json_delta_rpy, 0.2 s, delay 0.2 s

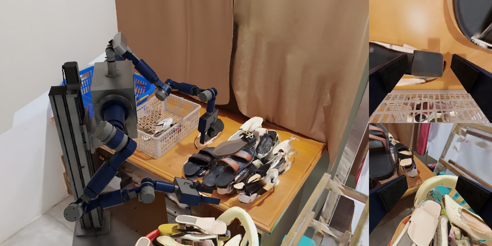R 395 -405 163, 94 -1 -35, 9 -96 27, 86. L 469 150 57, -10 -1 -99, -63 -77 7, 74. Camera 113 -1492 1312, 12 82 -56, 99 -14 0

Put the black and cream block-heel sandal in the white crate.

{"left": {"position": {"x": -0.2, "y": -0.6, "z": 0.0}, "grip": 0.11}}
